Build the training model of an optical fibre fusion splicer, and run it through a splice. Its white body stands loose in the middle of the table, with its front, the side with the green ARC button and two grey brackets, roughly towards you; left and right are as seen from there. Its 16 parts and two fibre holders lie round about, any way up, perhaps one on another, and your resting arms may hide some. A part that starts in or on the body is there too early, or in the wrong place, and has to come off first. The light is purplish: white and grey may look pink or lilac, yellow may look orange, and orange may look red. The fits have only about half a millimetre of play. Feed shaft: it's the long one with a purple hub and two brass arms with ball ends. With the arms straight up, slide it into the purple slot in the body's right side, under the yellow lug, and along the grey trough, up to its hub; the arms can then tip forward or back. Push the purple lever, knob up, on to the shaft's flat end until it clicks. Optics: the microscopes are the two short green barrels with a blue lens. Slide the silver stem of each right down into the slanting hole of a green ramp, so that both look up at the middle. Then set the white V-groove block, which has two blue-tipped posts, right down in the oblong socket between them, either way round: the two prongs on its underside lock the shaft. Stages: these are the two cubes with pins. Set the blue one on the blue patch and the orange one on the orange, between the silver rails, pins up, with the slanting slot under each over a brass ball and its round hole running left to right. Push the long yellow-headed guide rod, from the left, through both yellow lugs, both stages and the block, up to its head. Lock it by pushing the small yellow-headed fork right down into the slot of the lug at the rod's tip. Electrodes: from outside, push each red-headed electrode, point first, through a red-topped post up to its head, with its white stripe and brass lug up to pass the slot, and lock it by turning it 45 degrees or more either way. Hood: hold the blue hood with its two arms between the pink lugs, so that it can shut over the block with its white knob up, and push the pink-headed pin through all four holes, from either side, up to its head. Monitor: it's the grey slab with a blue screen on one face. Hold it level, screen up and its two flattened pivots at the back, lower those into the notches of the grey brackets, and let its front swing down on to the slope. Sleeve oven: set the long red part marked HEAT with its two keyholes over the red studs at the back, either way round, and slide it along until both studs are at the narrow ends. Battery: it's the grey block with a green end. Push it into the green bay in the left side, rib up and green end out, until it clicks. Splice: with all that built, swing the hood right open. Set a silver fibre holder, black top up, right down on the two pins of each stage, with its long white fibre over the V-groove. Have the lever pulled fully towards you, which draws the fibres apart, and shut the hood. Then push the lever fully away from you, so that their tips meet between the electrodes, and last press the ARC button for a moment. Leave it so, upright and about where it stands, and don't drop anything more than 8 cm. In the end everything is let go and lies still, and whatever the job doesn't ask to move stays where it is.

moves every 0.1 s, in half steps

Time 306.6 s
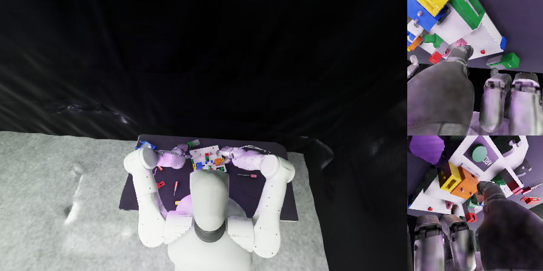C559 R537807389475597493522499402048e587700328 L482808403531594511467500595049e434702337

L496508524
L495510526499500504500
L496510524e520508509
L499508523499498502500
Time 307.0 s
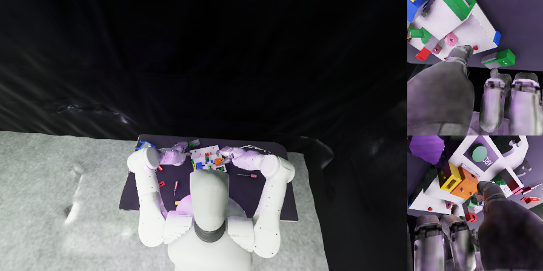C559 R537807389475597493522499402048e587700328 L481809409529595511467499594049e437704339

L496508524
L495508526497500501500
L496510524
L498510525499498502500
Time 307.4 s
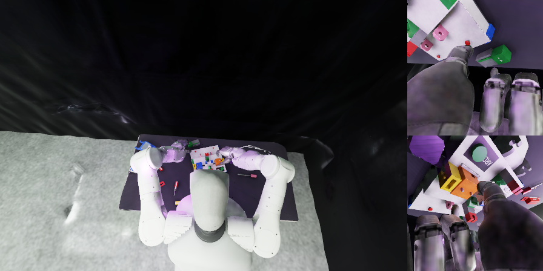C559 R537807389475597493522499402048e587700328 L480811414528595510466500594049e439707340

L498510525
L497508522
L497508520499500502500
L499506515
